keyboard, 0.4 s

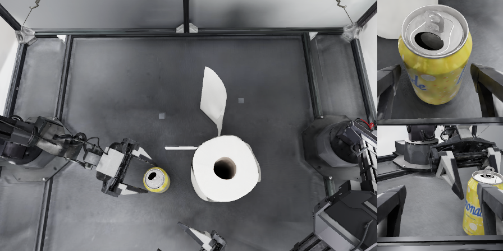R -41 639 -87, -79 -7 61, 61 -7 79, 69. L -111 713 61, 80 52 -28, -33 1 -94, 69. Camera 799, 0 96 28, 100 0 0

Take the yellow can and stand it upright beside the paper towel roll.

L> a38 r43 w14 k1 e1
